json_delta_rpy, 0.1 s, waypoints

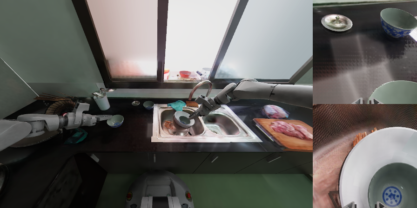R 556 -261 77, 24 42 -88, 85 -52 -1, 17. L 506 367 137, 67 -48 -57, -46 -87 20, 4. Base. Camera 54 25 615, 78 0 -62, 0 -100 0

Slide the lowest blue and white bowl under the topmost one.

{"right": {"position": {"x": -0.4, "y": -2.3, "z": -1.6}, "rotation": {"roll": 0.0, "pitch": -0.1, "yaw": -0.3}, "grip": 0.16}, "left": {"position": {"x": 0.2, "y": 0.1, "z": -0.4}, "rotation": {"roll": 0.5, "pitch": 0.0, "yaw": -0.5}, "grip": 0.00}, "base": {"forward": -0.7, "left": -0.1, "turn_left": 0.0}}
